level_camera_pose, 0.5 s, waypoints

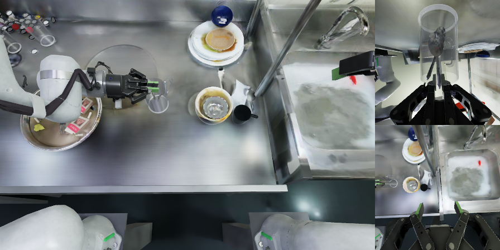R 363 320 273, -1 88 47, 100 2 -1, 88. L -118 563 418, 95 27 14, -11 -11 99, 18. Camera 699, 0 90 43, 100 0 0
R591580318499588547600502499088 L471641355595527514489489599018

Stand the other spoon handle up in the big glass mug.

R591580318499589547600502499088 L470640354596526511491490599036
